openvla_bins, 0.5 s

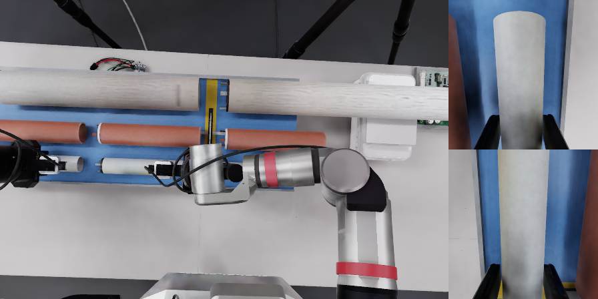R -82 52 927, -21 1 98, 3 -100 1, 42. L -489 36 918, 17 3 98, -3 100 -2, 43. Camera 1095, 2 2 -100

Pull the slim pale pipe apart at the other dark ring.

127 128 127 128 127 129 177 128 129 129 129 128 128 178
